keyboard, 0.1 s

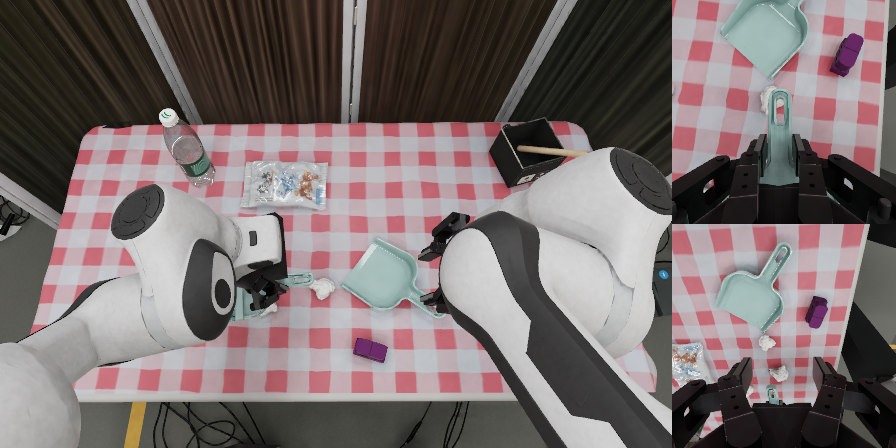R 131 628 182, -37 93 1, -3 0 -100, 55. L -106 731 208, 33 94 4, 12 0 -99, 23. Camera 890, -1 92 39, 100 1 0

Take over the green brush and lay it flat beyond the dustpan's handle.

R> a10 f6 w5 j2 L> d14 e2 x23
